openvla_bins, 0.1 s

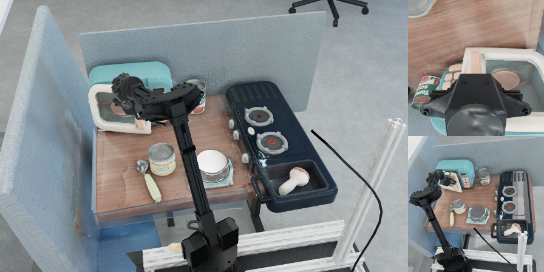R -176 -72 1046, 5 30 95, -100 -5 7, 20. Camera 763, 0 -74 -67

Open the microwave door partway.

125 133 122 129 138 137 0
